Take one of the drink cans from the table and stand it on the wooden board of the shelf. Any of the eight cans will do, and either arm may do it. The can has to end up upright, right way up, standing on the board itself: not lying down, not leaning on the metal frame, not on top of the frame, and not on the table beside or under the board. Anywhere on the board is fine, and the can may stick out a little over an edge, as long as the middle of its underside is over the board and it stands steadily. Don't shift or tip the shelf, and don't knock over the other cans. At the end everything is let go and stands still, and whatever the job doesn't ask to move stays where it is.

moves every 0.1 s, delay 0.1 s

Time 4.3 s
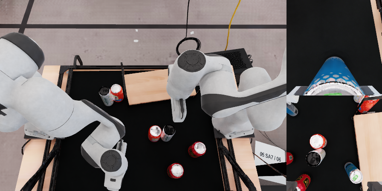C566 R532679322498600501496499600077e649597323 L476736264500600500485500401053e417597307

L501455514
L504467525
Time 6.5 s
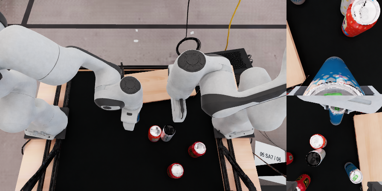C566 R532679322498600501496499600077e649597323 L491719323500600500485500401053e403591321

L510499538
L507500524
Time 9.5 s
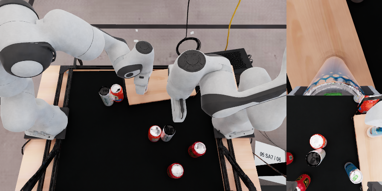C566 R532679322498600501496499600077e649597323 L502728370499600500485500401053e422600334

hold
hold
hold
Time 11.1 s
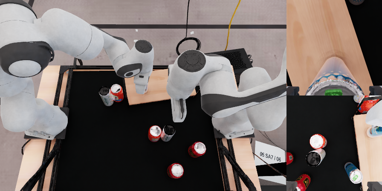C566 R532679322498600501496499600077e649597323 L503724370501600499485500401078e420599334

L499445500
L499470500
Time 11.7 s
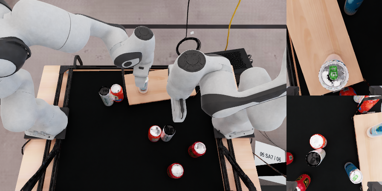C566 R532679322498600501496499600077e649597323 L502708370500600499485499401078e410594331

hold
hold
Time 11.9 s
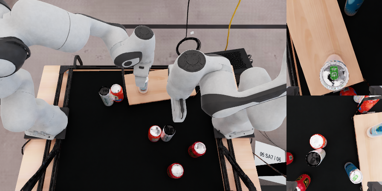C566 R532679322498600501496499600077e649597323 L503708370500600499485500401078e410594331

hold
hold
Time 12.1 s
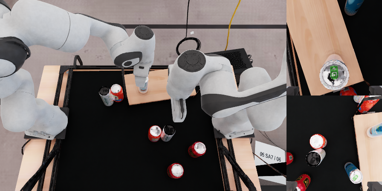C566 R532679322498600501496499600077e649597323 L503708370500600500485500401078e410594331

hold
hold
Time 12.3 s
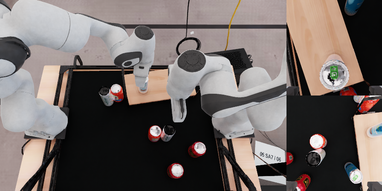C566 R532679322498600501496499600077e649597323 L503708370500600500485500401078e410594331

hold
hold
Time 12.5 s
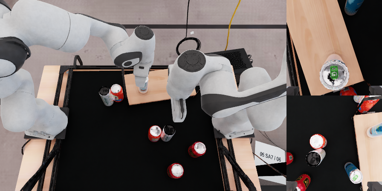C566 R532679322498600501496499600077e649597323 L503708370500600500485500401078e410594331

hold
hold
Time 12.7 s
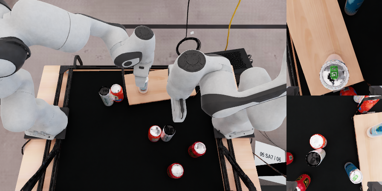C566 R532679322498600501496499600077e649597323 L503708370500600500485500401078e410594331

hold
hold
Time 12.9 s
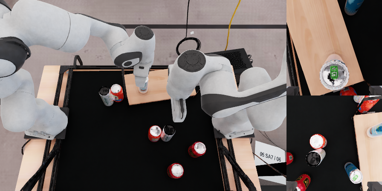C566 R532679322498600501496499600077e649597323 L502708370500600500485500401078e410594331

hold
hold
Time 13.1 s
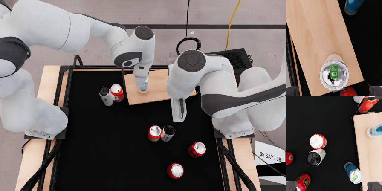C566 R532679322498600501496499600077e649597323 L503708370500600500485500401078e410594331

done
